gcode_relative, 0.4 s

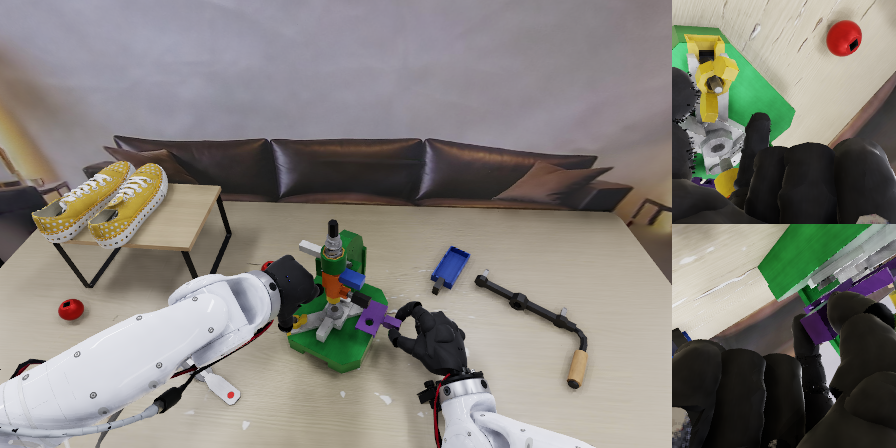R 451 -119 75, 44 86 -25, -89 46 0, 14, tips -37 -137 192, -18 -151 190, -42 -128 96, -29 -131 86, -8 -124 83. L 470 76 98, 1 0 -100, 92 -39 1, 45, tips -26 122 204, -16 175 190, -28 134 93, -16 135 89, 2 128 78. Camera 83 -17 686, 72 1 -69, 1 -100 -1

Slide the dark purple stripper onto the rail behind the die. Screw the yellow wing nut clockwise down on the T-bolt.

T1 G91 G1 X0.0 Y0.0 Z0.0 A0.0 B0.0 C0.0 S0.0
T2 G91 G1 X-2.5 Y-0.2 Z-2.8 A0.3 B0.6 C12.9 S37.7
T2 M100 (thumb) 4.2 4.9 -1.2
T2 M100 (index) 2.4 -3.9 -1.7
